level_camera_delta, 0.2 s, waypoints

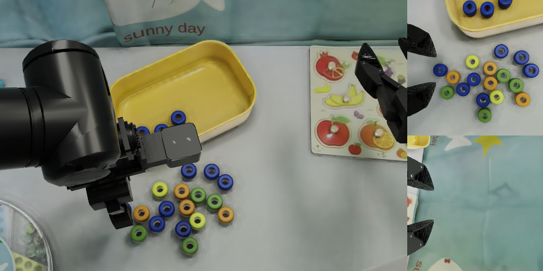R 261 633 392, -15 34 93, 99 0 16, 49. L -132 799 203, 0 100 0, 25 0 -97, 42. Camera 859, 0 93 37, 100 0 0

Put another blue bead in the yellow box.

R500500500500500500501 L500513500500500500496
